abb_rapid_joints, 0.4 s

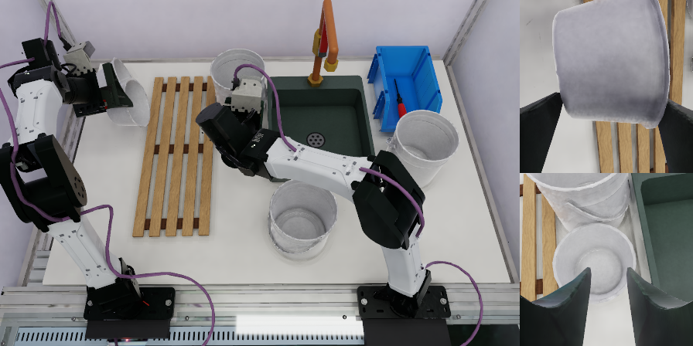R joints 56 114 91 -15 55 36, 389 44 192, 94 -8 -34, -10 -99 -5, 30. L joints 19 110 94 -42 32 6, 453 369 167, 61 -34 -72, -7 -92 38, 76. Camera -171 1 943, 48 1 -88, 0 -100 -1
T_ROB_R: MoveAbsJ [56.0,114.2,91.1,-14.5,54.8,35.6], vmax, fine, tool0;
T_ROB_R: g_MoveTo 30.1;
T_ROB_L: MoveAbsJ [18.9,109.5,94.4,-42.1,31.5,5.9], vmax, fine, tool0;
T_ROB_L: g_MoveTo 75.6;

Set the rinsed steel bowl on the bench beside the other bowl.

T_ROB_R: MoveAbsJ [51.8,128.2,114.2,-54.4,51.0,71.3], vmax, fine, tool0;
T_ROB_R: g_MoveTo 30.6;
T_ROB_L: MoveAbsJ [22.5,116.1,100.6,-42.8,24.4,-2.0], vmax, fine, tool0;
T_ROB_L: g_MoveTo 35.2;
